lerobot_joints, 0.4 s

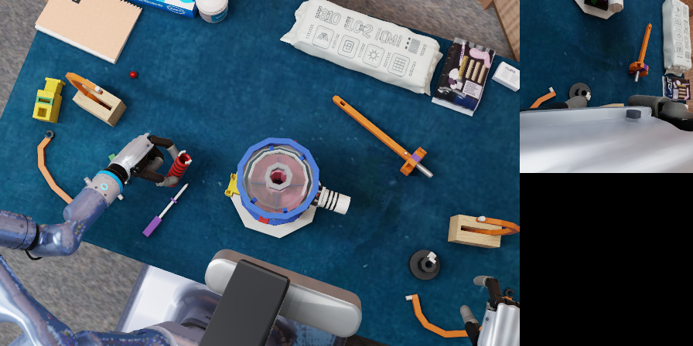R joints -26 -51 39 -115 -104 64 9, 307 -385 283, 39 51 -76, 88 2 47, 45, tips -23 74 135, -29 137 135, -29 84 76, -47 87 73, -63 88 64. L joints -35 -67 -5 -115 35 52 -12, 357 220 106, 9 -95 -31, 91 20 -35, 29, tips 32 83 134, 37 131 131, 36 85 76, 53 87 71, 71 91 66. Camera 214 -22 1363, 16 6 -99, 35 -94 0
{"right_j1.pos": -25.7, "right_j2.pos": -50.9, "right_j3.pos": 38.9, "right_j4.pos": -115.5, "right_j5.pos": -103.9, "right_j6.pos": 64.2, "right_j7.pos": 9.3, "right_grip.pos": 45, "right_thumb_x.pos": -23.1, "right_thumb_y.pos": 74.2, "right_thumb_z.pos": 135.4, "right_index_x.pos": -28.9, "right_index_y.pos": 136.5, "right_index_z.pos": 134.9, "right_middle_x.pos": -29.4, "right_middle_y.pos": 83.5, "right_middle_z.pos": 76.4, "right_ring_x.pos": -47.2, "right_ring_y.pos": 86.7, "right_ring_z.pos": 73.0, "right_little_x.pos": -63.5, "right_little_y.pos": 88.2, "right_little_z.pos": 64.2, "left_j1.pos": -34.8, "left_j2.pos": -66.7, "left_j3.pos": -4.6, "left_j4.pos": -115.2, "left_j5.pos": 35.3, "left_j6.pos": 52.2, "left_j7.pos": -11.9, "left_grip.pos": 30, "left_thumb_x.pos": 32.4, "left_thumb_y.pos": 82.7, "left_thumb_z.pos": 133.6, "left_index_x.pos": 37.5, "left_index_y.pos": 131.3, "left_index_z.pos": 131.4, "left_middle_x.pos": 35.9, "left_middle_y.pos": 84.7, "left_middle_z.pos": 76.5, "left_ring_x.pos": 52.9, "left_ring_y.pos": 86.8, "left_ring_z.pos": 71.2, "left_little_x.pos": 70.5, "left_little_y.pos": 91.1, "left_little_z.pos": 65.6}

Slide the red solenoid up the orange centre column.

{"right_j1.pos": -25.7, "right_j2.pos": -50.9, "right_j3.pos": 38.9, "right_j4.pos": -115.5, "right_j5.pos": -103.9, "right_j6.pos": 64.2, "right_j7.pos": 9.3, "right_grip.pos": 53, "right_thumb_x.pos": -23.1, "right_thumb_y.pos": 74.4, "right_thumb_z.pos": 135.3, "right_index_x.pos": -28.9, "right_index_y.pos": 136.5, "right_index_z.pos": 134.9, "right_middle_x.pos": -29.4, "right_middle_y.pos": 83.5, "right_middle_z.pos": 76.4, "right_ring_x.pos": -47.2, "right_ring_y.pos": 86.7, "right_ring_z.pos": 73.0, "right_little_x.pos": -63.5, "right_little_y.pos": 88.2, "right_little_z.pos": 64.2, "left_j1.pos": -46.3, "left_j2.pos": -61.4, "left_j3.pos": -6.6, "left_j4.pos": -108.7, "left_j5.pos": 28.7, "left_j6.pos": 35.8, "left_j7.pos": -14.4, "left_grip.pos": 0, "left_thumb_x.pos": 32.3, "left_thumb_y.pos": 82.7, "left_thumb_z.pos": 133.6, "left_index_x.pos": 37.5, "left_index_y.pos": 131.0, "left_index_z.pos": 131.4, "left_middle_x.pos": 35.8, "left_middle_y.pos": 84.7, "left_middle_z.pos": 76.4, "left_ring_x.pos": 52.9, "left_ring_y.pos": 86.8, "left_ring_z.pos": 71.2, "left_little_x.pos": 70.5, "left_little_y.pos": 91.1, "left_little_z.pos": 65.6}
